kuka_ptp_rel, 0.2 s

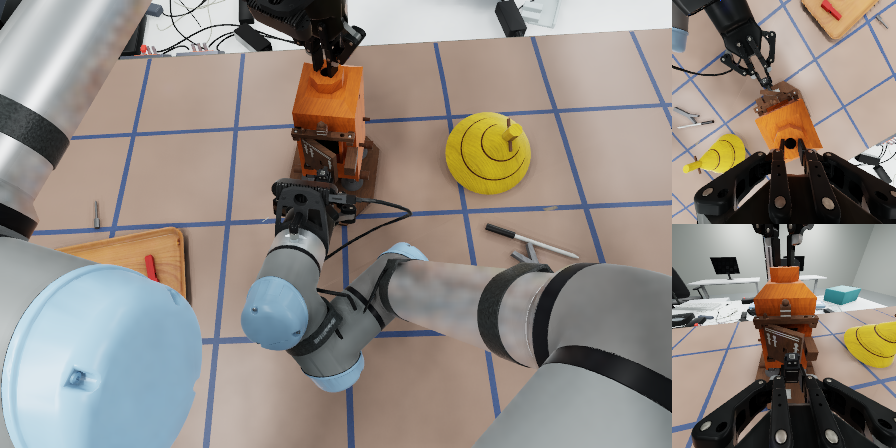R joints 131 -55 112 -197 -134 30, 541 27 155, 86 -15 -49, -18 -98 0, 22. L joints -109 -128 -47 -93 91 -164, 679 11 291, 1 0 -100, 57 82 0, 24. Camera 166 -19 798, 42 4 -91, -3 -100 -5

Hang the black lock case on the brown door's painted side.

R: PTP_REL {A1 -0.19, A2 0.13, A3 -0.12, A4 -0.13, A5 0.14, A6 -0.16}
R: GRIP(0.2)
L: GRIP(23.9)
